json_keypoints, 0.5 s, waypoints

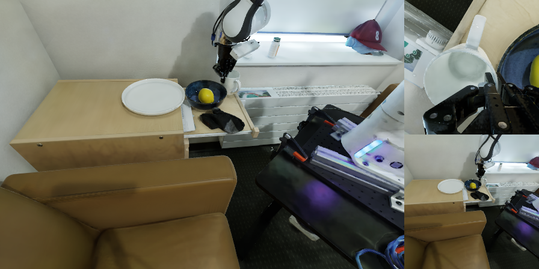R 570 21 90, -1 -7 -100, 3 100 -7, 6. Camera 109 626 509, 47 -50 -73, -68 -73 6
{"arm": {"points": [571.1, 29.6, 210.0, 569.3, 8.0, 91.3, 570.0, 33.8, 89.4]}}

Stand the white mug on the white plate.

{"arm": {"points": [589.9, 71.9, 316.7, 590.6, 53.1, 197.7, 588.7, 73.3, 196.3]}}
